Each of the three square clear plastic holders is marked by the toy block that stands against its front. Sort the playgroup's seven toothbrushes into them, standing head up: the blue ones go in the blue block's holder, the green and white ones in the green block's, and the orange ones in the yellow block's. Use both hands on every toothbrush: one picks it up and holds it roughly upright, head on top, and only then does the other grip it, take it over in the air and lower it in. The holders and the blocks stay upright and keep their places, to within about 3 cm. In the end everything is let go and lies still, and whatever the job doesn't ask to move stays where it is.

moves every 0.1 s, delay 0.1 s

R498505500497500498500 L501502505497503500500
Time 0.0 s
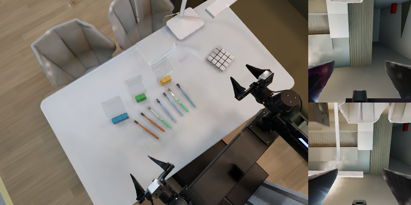C578 R589668318439509579421500439084 L488664226429504570430499429084

R495510499495500496500 L503505509495506500500
R492517499492500494500 L506508517492510500500
R490520499490501493500 L508508522490512501500
R488523499489502493500 L510509527490514501500
R487524500490502493500 L510509529491515502500
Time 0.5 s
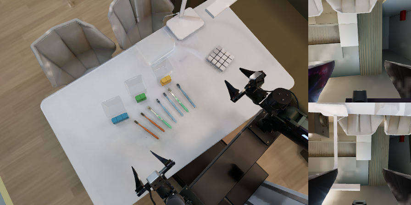C578 R585676316440525576422501438084 L490670233437515577422493438084

R486525501490502494500 L510509530492515502500
R485524501490502494500 L510508530492515502500
R484523500490502495500 L510508530493516502500
R485523500491502495500 L510509530494516501500
R484524500490502495500 L511509531495517501500
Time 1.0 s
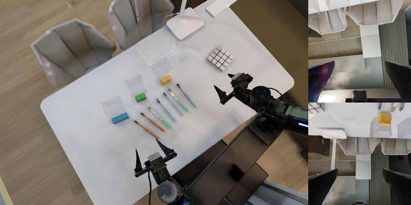C578 R579691315446547569421501438084 L494677246457528586410487459084

R484524500490502494500 L511509531495517501500
R483525500490502494500 L510509528495518500500
R484527500490502494500 L510508524496518499500
R484528500490502493500 L509506518497518499500
R484528499489502493500 L508505513497518499500
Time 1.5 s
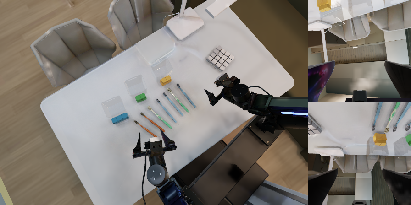C578 R572705314454565560421501439084 L498682258480537591402487484084

R484528498489501493500 L507505510497518498500
R485530496488501493500 L508507509497519497500
R486532495488501492500 L508508508498519496500
R487532495488501491500 L509507507499519495500
R487533495488501491460 L509506507501519495500
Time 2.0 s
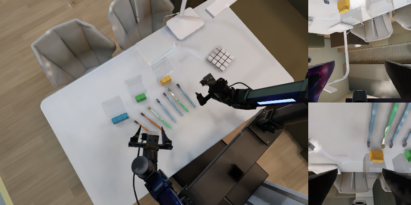C578 R564718314464580548420500440084 L500683263506540591401491510084

R487533495488501491460 L509506507502519494500
R489533494487501491465 L509506507503518494500
R490533494487501490484 L509505506503518493500
R494529494487501490494 L508504506504515494500
R497526495488501490500 L508504505504513494500
